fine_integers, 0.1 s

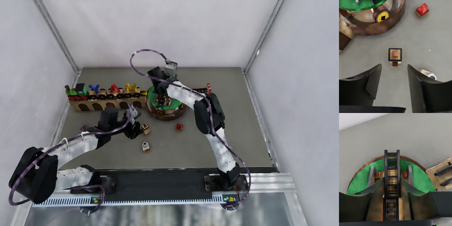R 513 -53 122, 81 -32 -50, -37 -93 0, 32. L 259 109 93, 48 -71 -51, -82 -57 1, 51. Camera -184 -23 902, 54 -2 -84, -2 -100 2
51286,-5347,12167,25227,-4844,14608,3166,25851,10869,9288,21142,-11077,11983,5113

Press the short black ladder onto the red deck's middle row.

51443,-5286,11644,25335,-4733,14563,1744,25855,10856,9307,21126,-11088,11991,5132
